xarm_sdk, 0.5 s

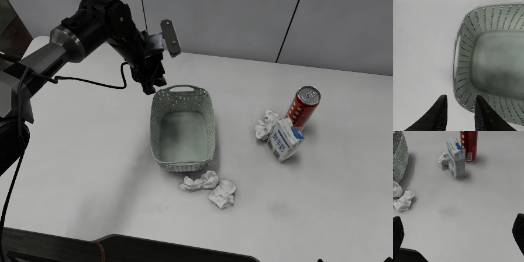R 111 -269 221, 84 22 -50, 21 -97 -6, 100. L 454 123 169, 24 -25 -94, -93 -32 -15, 24. Camera 34 -39 710, 48 9 -87, 18 -98 0
right.set_servo_cartesian([111.0, -269.4, 220.8, -173.0, -59.5, 6.3])
right.set_gripper_position(850)
left.set_servo_cartesian([454.2, 123.2, 168.9, -171.1, -18.1, -73.6])
left.set_gripper_position(200)

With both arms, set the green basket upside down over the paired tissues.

left.set_servo_cartesian([466.5, 104.2, 155.8, -171.5, -18.4, -78.3])
left.set_gripper_position(191)
